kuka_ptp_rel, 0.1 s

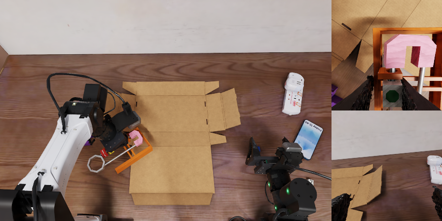R joints -4 1 1 -5 -5 3, 243 -261 175, 99 -2 -10, -2 -100 -5, 93. L joints -4 84 62 -60 17 49, 274 190 125, 14 -28 -95, -81 -58 5, 30. Camera -13 41 818, 50 1 -87, 0 -100 -1

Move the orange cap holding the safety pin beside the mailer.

L: PTP_REL {A1 -2.63, A2 0.42, A3 0.23, A4 0.38, A5 0.10, A6 -0.39}
L: GRIP(0.0)
